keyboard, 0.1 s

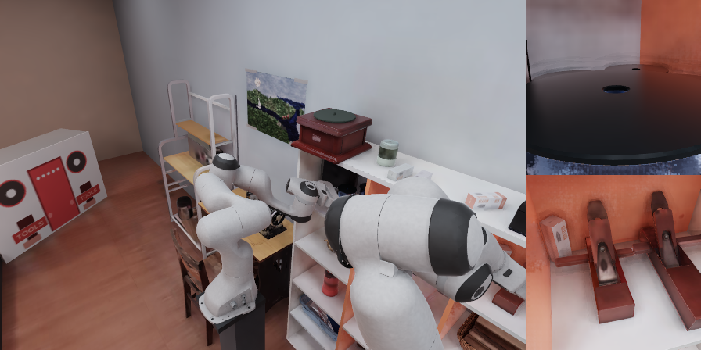R 648 626 597, 66 70 28, 39 0 -92, 55. L 389 770 1232, 96 28 8, 8 0 -100, 75. Camera 842, 0 47 88, 100 0 0

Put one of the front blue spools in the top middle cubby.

R> x1 L> x5
